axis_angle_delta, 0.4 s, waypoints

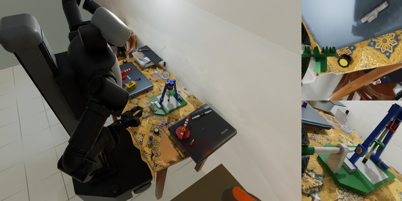R 209 -19 56, 82 47 -32, 5 -62 -78, 16. L 301 489 162, 26 43 -86, 19 85 48, 15. Camera -62 -707 959, 30 60 -74, 89 -45 0

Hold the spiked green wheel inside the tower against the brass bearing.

right position: 0.8 0.0 0.0; rotation: 0.41 0.15 -0.90 0.2; gripper: 0.0
left position: 0.0 0.0 0.0; rotation: 0.51 0.78 0.36 0.4; gripper: 0.0
